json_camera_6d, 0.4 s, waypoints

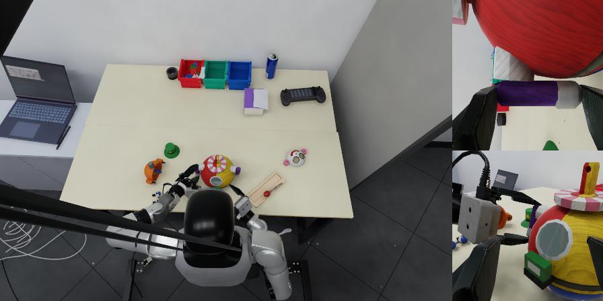R -5 155 964, -70 -66 27, 72 -63 31, 64. L -118 85 1055, 54 -59 59, 4 72 69, 59. Camera 1058, -2 -47 -88
{"right": {"position": [-0.005, 0.155, 0.964], "rotation": [0.036, -0.410, -0.912, 0.716, -0.626, 0.309], "gripper": 0.064}, "left": {"position": [-0.118, 0.085, 1.055], "rotation": [0.839, 0.350, -0.417, 0.040, 0.725, 0.688], "gripper": 0.059}}

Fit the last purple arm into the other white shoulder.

{"right": {"position": [-0.005, 0.155, 0.964], "rotation": [0.036, -0.408, -0.912, 0.716, -0.626, 0.308], "gripper": 0.064}, "left": {"position": [-0.118, 0.085, 1.060], "rotation": [0.844, 0.440, -0.308, 0.044, 0.515, 0.856], "gripper": 0.018}}
